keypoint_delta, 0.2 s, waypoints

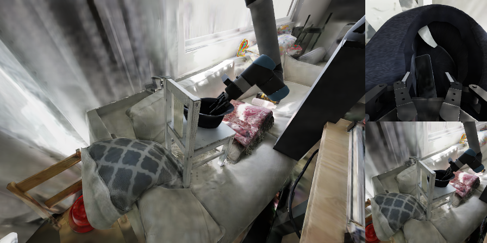R 127 423 533, -67 74 -6, 13 20 97, 53. Camera 822, -4 68 73, 100 6 0

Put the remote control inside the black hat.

R500500500499499496500501505
